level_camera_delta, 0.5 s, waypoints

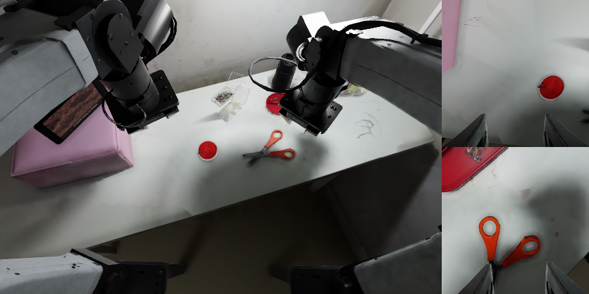R 168 467 274, 6 99 11, 78 2 -63, 40. L -134 392 246, -4 98 20, 89 -6 46, 44. Camera 569, -2 91 42, 100 2 0

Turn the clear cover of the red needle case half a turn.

R554444468518490485501 L530542501485474496487
